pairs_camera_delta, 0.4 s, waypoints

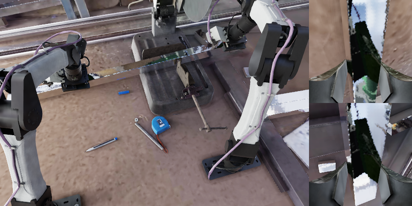R 325 -249 859, -23 26 94, -25 -95 20, 51. L -302 -88 848, -30 28 91, -25 -95 21, 51. Camera 717, 0 -54 -84

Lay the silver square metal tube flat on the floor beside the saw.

R: position x=+2 y=-10 z=-32 rotation rx=-1.3 ry=-1.9 rz=+0.8 grip=-41 | L: position x=+0 y=-19 z=-49 rotation rx=-1.2 ry=-1.7 rz=+0.6 grip=-41
